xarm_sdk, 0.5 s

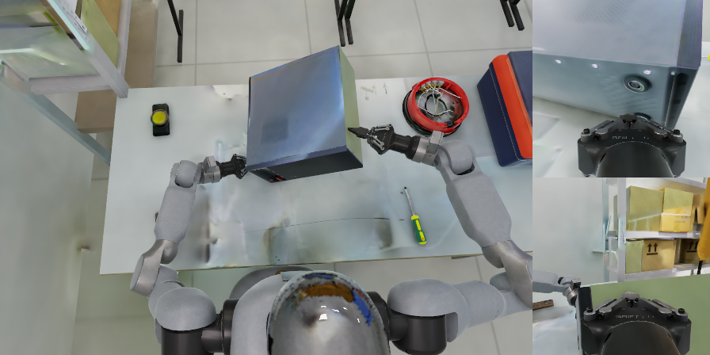R 508 -205 302, 42 90 -13, 90 -43 1, 0. L 524 62 30, 27 -89 -36, -96 -29 0, 0. Camera 65 59 1228, 31 -1 -95, -5 -100 -1
right.set_servo_cartesian([507.7, -204.6, 302.4, 175.0, -82.7, 69.8])
right.set_gripper_position(0)
left.set_servo_cartesian([523.5, 61.9, 30.1, -179.7, -68.8, -73.2])
left.set_gripper_position(0)

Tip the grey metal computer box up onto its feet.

right.set_servo_cartesian([501.4, -182.4, 307.0, 178.0, -83.2, 68.0])
left.set_servo_cartesian([520.8, 56.3, 31.6, -180.0, -70.0, -73.9])
